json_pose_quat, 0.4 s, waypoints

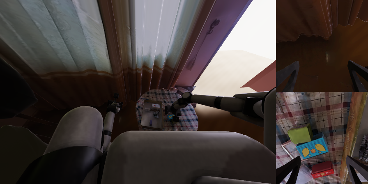R 411 -238 76, 0 0 -100, 16 99 0, 82. L 529 283 78, 71 14 -69, -3 -97 -22, 89. Base. Camera 65 61 722, 70 0 -72, 0 -100 0
{"right": {"position": [0.411, -0.238, 0.076], "rotation": [0.002, -0.082, -0.997, -0.001], "gripper": 0.082}, "left": {"position": [0.529, 0.283, 0.078], "rotation": [0.099, -0.917, 0.055, -0.382], "gripper": 0.089}, "base": [0.000, 0.000, 0.000]}

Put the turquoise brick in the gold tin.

{"right": {"position": [0.410, -0.263, 0.076], "rotation": [-0.002, 0.104, -0.995, -0.001]}, "left": {"gripper": 0.090}, "base": [0.000, 0.000, -0.001]}
